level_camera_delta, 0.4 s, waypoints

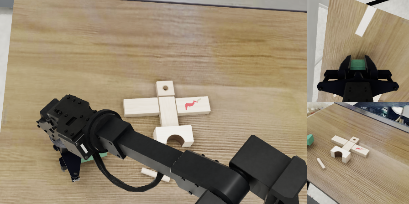R -25 704 218, 0 100 -1, -33 1 95, 28. Camera 738, 14 90 40, 99 -15 0

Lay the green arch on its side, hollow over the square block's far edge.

R520484520500468501489
